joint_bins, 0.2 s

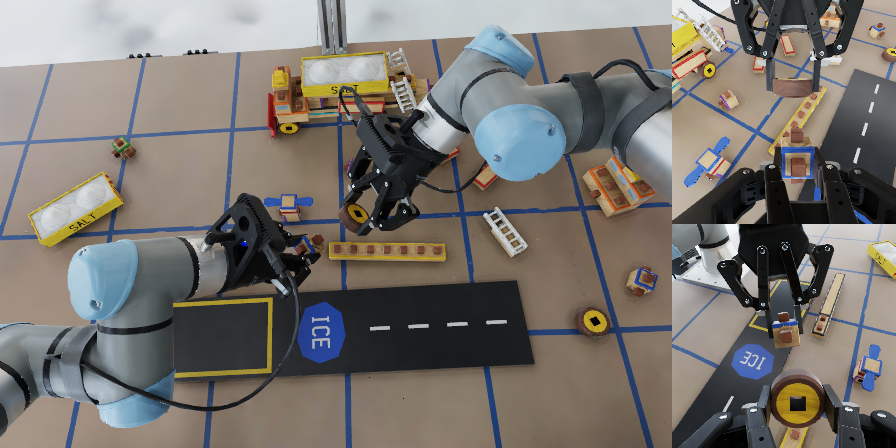R joints 95 -73 98 -96 -52 -114, 478 -31 183, -32 59 -74, 91 41 -7, 52. L joints -95 -88 -138 -16 56 46, 430 49 174, 34 -59 -73, -87 -50 -1, 32. Camera 197 -27 807, 40 4 -92, -3 -100 -6

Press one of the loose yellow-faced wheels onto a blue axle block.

129 127 128 130 131 124 33 128 128 128 128 128 128 0
